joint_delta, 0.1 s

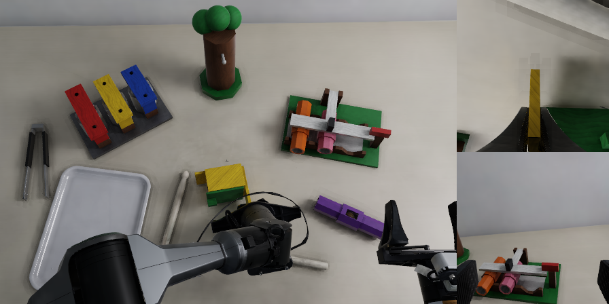R joints 3 -1 -1 3 11 1, 182 -301 228, 100 2 -6, 1 -100 -9, 95. L joints -70 121 -76 36 50 77, 238 -43 41, 49 9 -87, -17 99 0, 6. Camera -2 1 856, 41 0 -91, 0 -100 0

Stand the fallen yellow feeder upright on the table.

L502469483479537531494
